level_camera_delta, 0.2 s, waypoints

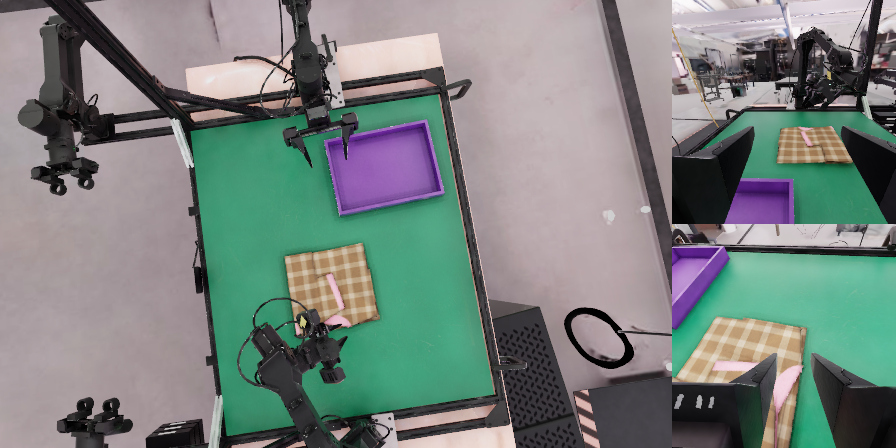R -5 1102 -135, 67 65 37, 40 11 -91, 30. L -33 1005 277, 23 -2 -97, -97 3 -23, 79. Camera 1214, -1 99 12, 100 1 0

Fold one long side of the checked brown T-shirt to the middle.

R496509503494517509500 L500500500500500500500
